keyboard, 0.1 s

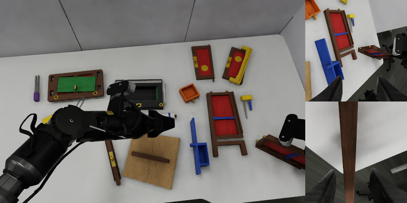R 446 634 108, 32 93 -17, 48 -1 88, 40. L 25 507 151, 79 57 20, 61 -77 -21, 39. Camera 760, 0 93 37, 100 -1 0

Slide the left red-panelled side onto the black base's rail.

R> a11 r1 w9 i3 e2 j1 x1
